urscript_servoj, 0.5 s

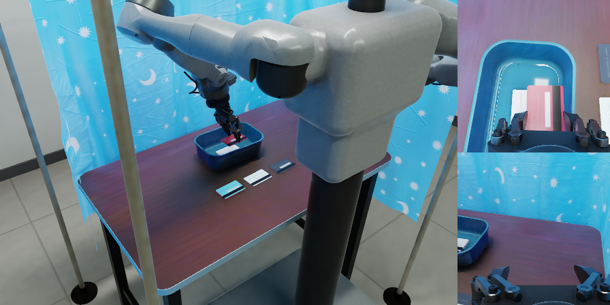R joints 43 -62 -106 138 41 -19 -17, 297 -333 221, 79 22 -58, 27 -96 0, 89. L joints -36 -67 103 -92 -70 29 18, 437 12 99, 3 -34 -94, -100 -7 0, 53. Camera -535 718 865, 67 -47 -57, -58 -82 0
servoj([0.7554, -1.0759, -1.8454, 2.4069, 0.7180, -0.3387, -0.3051]) # right
rq_move(0) # right
servoj([-0.6338, -1.1618, 1.8025, -1.6140, -1.2300, 0.4983, 0.3136]) # left
rq_move(104) # left

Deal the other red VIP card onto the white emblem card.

servoj([-0.5633, -1.1164, 1.8641, -1.9213, -1.3052, 0.5133, -0.0453]) # left
rq_move(124) # left
